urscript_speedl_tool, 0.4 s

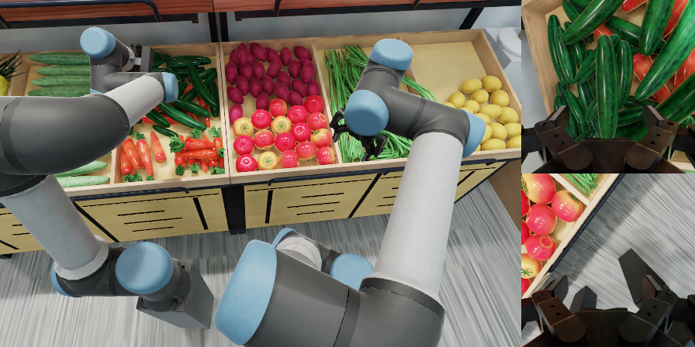R 258 645 481, 0 100 -4, 72 -2 -70, 85. L -379 709 837, 7 82 57, -11 58 -81, 85. Camera 1539, 2 85 53, 100 -2 0

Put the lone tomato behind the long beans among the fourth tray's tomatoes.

speedl(in_tool([0.000, 0.000, 0.000, 0.00, 0.00, 0.00]), a=5) # right
rq_move(0) # right
speedl(in_tool([0.003, 0.002, -0.045, 0.00, 0.00, 0.00]), a=5) # left
rq_move(1) # left
